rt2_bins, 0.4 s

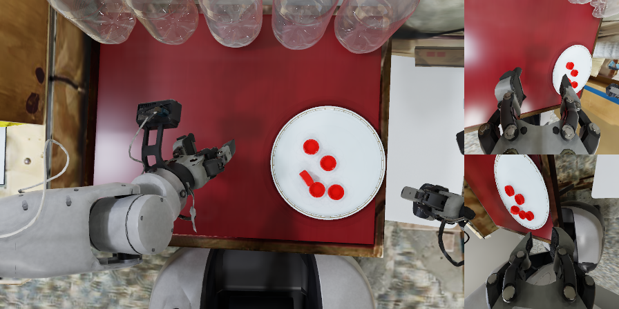R 260 -250 92, 20 56 -81, -28 -76 -59, 30. L 336 88 122, 44 -37 -82, 8 -89 44, 61. Camera 308 2 1018, 2 6 -100, 1 -100 -6

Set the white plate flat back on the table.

0 125 119 142 128 128 129 192 128 128 128 128 128 128 127
